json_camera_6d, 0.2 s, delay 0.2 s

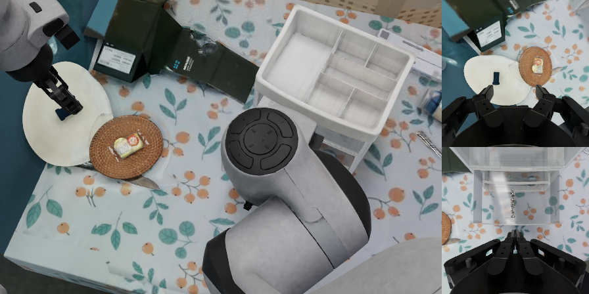R 77 72 750, 12 24 96, 87 44 -22, 1. L -278 -96 816, 13 33 93, 65 68 -33, 80. Camera 862, 0 -44 -90
{"right": {"position": [0.077, 0.072, 0.750], "rotation": [0.474, -0.867, 0.155, 0.872, 0.437, -0.220], "gripper": 0.001}, "left": {"position": [-0.278, -0.096, 0.816], "rotation": [0.750, -0.649, 0.124, 0.648, 0.685, -0.334], "gripper": 0.080}}

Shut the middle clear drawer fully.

{"right": {"position": [0.087, 0.100, 0.781], "rotation": [0.464, -0.878, 0.122, 0.876, 0.433, -0.211], "gripper": 0.000}, "left": {"position": [-0.278, -0.096, 0.816], "rotation": [0.750, -0.649, 0.124, 0.648, 0.685, -0.333], "gripper": 0.079}}
